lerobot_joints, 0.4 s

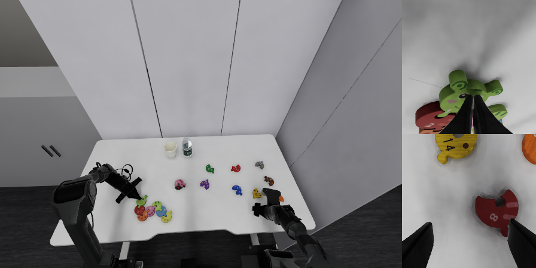R joints -6 66 -18 -7 26 14, 197 -334 59, 39 -7 -92, -26 -96 -4, 68. L joints 13 117 -65 -31 65 -9, 303 268 27, -19 -51 -84, 67 -69 27, 0. Camera -81 -15 880, 69 -4 -72, -5 -100 1
{"right_j1.pos": -5.6, "right_j2.pos": 66.0, "right_j3.pos": -17.7, "right_j4.pos": -7.4, "right_j5.pos": 26.3, "right_j6.pos": 14.4, "right_grip.pos": 68, "left_j1.pos": 13.0, "left_j2.pos": 117.3, "left_j3.pos": -64.8, "left_j4.pos": -31.0, "left_j5.pos": 64.9, "left_j6.pos": -9.1, "left_grip.pos": 0}

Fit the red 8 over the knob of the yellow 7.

{"right_j1.pos": -11.1, "right_j2.pos": 70.7, "right_j3.pos": -17.8, "right_j4.pos": -7.3, "right_j5.pos": 24.3, "right_j6.pos": 13.9, "right_grip.pos": 67, "left_j1.pos": 12.8, "left_j2.pos": 117.5, "left_j3.pos": -64.4, "left_j4.pos": -30.4, "left_j5.pos": 64.1, "left_j6.pos": -9.1, "left_grip.pos": 0}
